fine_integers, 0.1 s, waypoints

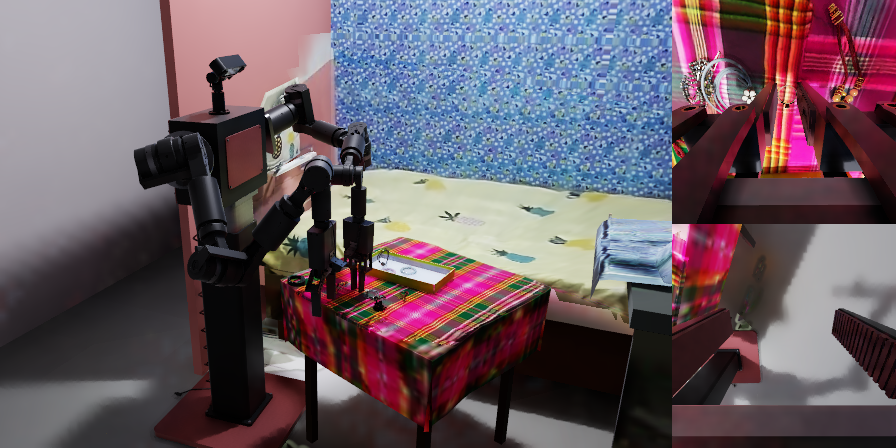R 451 -434 137, 2 0 -100, -1 -100 0, 86. L 417 -49 16, 0 0 -100, -95 32 0, 19. Camera 930 -1681 847, -32 88 -34, 94 34 0
45116,-43353,13703,-31391,126,-324,8560,41652,-4886,1568,18272,-25550,76,1926

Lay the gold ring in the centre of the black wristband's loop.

45108,-43340,13683,-31396,104,-319,8560,41719,-4905,1577,18234,-25582,52,630
